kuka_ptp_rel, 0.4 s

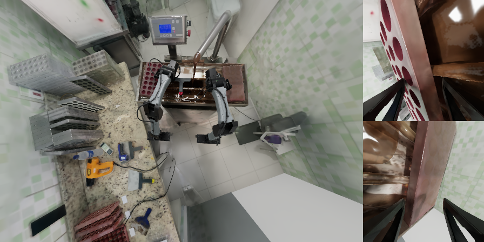R joints 12 102 101 -81 50 -15, 367 -282 262, 26 -73 -64, 28 -57 77, 71. L joints -17 122 120 -80 -45 13, 450 219 208, 29 65 -70, -32 -62 -72, 70. Camera 42 -7 957, 12 4 -99, 6 -100 -3

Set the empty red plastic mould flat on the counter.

R: PTP_REL {A1 -2.44, A2 -0.20, A3 -3.21, A4 4.90, A5 -0.79, A6 -3.19}
R: GRIP(71.5)
L: PTP_REL {A1 0.01, A2 -0.03, A3 -0.24, A4 -0.03, A5 -0.07, A6 0.06}
L: GRIP(71.0)
